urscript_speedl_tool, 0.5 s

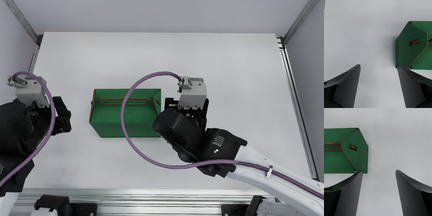R 58 613 262, -2 53 85, 100 4 0, 59. L -305 626 265, -2 53 85, 100 0 3, 59. Camera 860, 0 91 42, 100 0 0

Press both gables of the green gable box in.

speedl(in_tool([0.004, 0.024, -0.016, 0.02, 0.01, -0.01]), a=5) # right
rq_move(84) # right
speedl(in_tool([0.007, -0.026, -0.015, -0.01, -0.01, -0.01]), a=5) # left
rq_move(84) # left
